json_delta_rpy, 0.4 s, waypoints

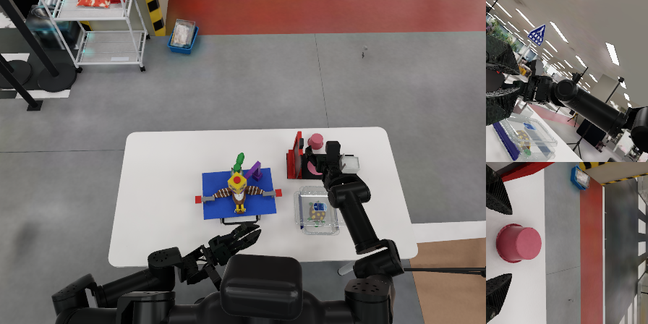R 689 -315 63, 86 -3 -50, -3 -100 1, 75. L 295 -21 209, 47 -88 8, -48 -33 -81, 18. Camera 1 41 1280, 45 -2 -89, -3 -100 1

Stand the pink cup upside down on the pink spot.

{"right": {"position": {"x": 52.3, "y": -3.2, "z": -28.5}, "rotation": {"roll": 0.7, "pitch": 0.0, "yaw": 2.4}, "grip": 0.80}, "left": {"position": {"x": 0.0, "y": 0.0, "z": -0.2}, "rotation": {"roll": 0.1, "pitch": 0.0, "yaw": 0.0}}}
